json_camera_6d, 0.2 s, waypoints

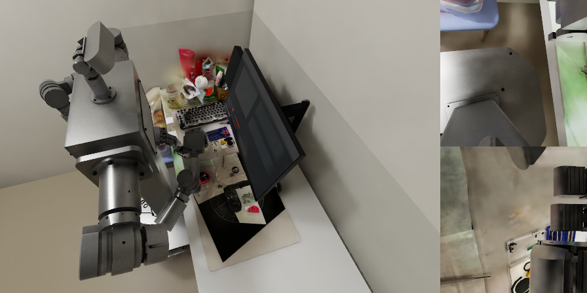R -122 5 1112, 10 37 92, -41 86 -31, 19, tips -62 -76 129, -62 -100 124, -38 -115 122, -6 -90 64. L -301 32 1117, 0 76 65, 83 -36 43, 99, tips -59 60 142, -82 170 130, -62 199 127, -11 105 32. Camera 973, 0 -57 -82
{"right": {"position": [-0.122, 0.005, 1.112], "rotation": [0.909, 0.343, -0.238, -0.405, 0.861, -0.306], "gripper": 0.019, "thumb": [-0.062, -0.076, 0.129], "index": [-0.062, -0.100, 0.124], "middle": [-0.038, -0.115, 0.122], "ring": [-0.006, -0.090, 0.064]}, "left": {"position": [-0.301, 0.032, 1.117], "rotation": [-0.559, -0.536, 0.632, 0.829, -0.361, 0.428], "gripper": 0.099, "thumb": [-0.059, 0.060, 0.142], "index": [-0.082, 0.170, 0.130], "middle": [-0.062, 0.199, 0.127], "ring": [-0.011, 0.105, 0.032]}}

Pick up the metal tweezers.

{"right": {"position": [-0.130, 0.007, 1.118], "rotation": [0.922, 0.316, -0.226, -0.375, 0.874, -0.310], "gripper": 0.022, "thumb": [-0.062, -0.076, 0.129], "index": [-0.062, -0.100, 0.124], "middle": [-0.038, -0.115, 0.122], "ring": [-0.006, -0.090, 0.064]}, "left": {"position": [-0.301, 0.034, 1.123], "rotation": [-0.558, -0.533, 0.636, 0.830, -0.362, 0.424], "gripper": 0.099, "thumb": [-0.059, 0.061, 0.142], "index": [-0.081, 0.169, 0.130], "middle": [-0.062, 0.200, 0.127], "ring": [-0.011, 0.105, 0.032]}}
